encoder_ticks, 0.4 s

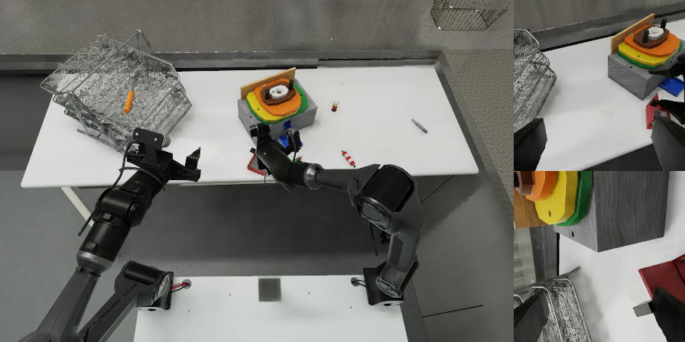R joints 49 110 -62 64 -24 42, 394 25 117, 80 34 -51, -47 -19 -86, 79. L joints -18 45 -41 0 29 0, 252 207 293, 84 -27 -46, -32 -95 -2, 83. Camera -141 47 895, 49 -2 -87, -3 -100 1
2607,3298,1341,2776,1773,2528,79,1844,2555,1579,2045,2382,2051,83

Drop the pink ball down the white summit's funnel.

2600,3282,1377,2740,1775,2562,80,1844,2555,1579,2045,2382,2051,84
